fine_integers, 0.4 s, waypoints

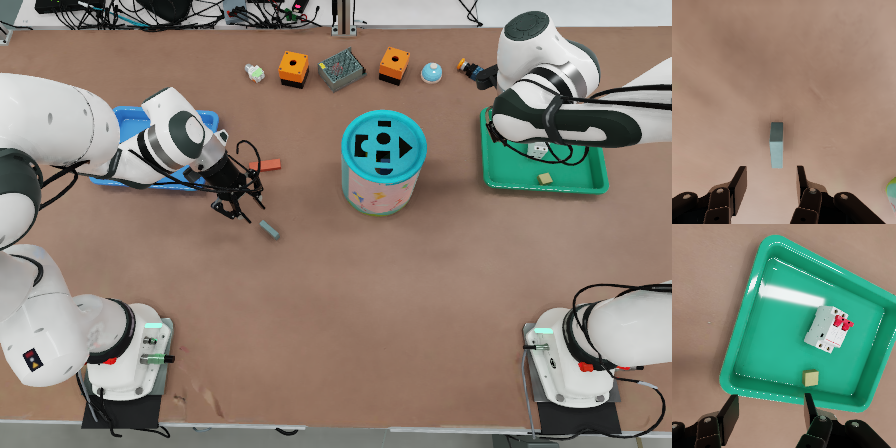R 457 -414 179, 1 -34 -94, 27 -91 33, 61. L 295 237 78, -39 -44 -81, 76 -65 -1, 48. Camera -98 3 1024, 36 2 -93, 1 -100 -2
45712,-41443,17905,27740,3786,-501,6120,29532,23662,7795,25147,11641,-8259,4783

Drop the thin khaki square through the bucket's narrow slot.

45309,-53482,9630,29712,4349,-6454,6156,29888,23773,7611,25138,11690,-8145,4725
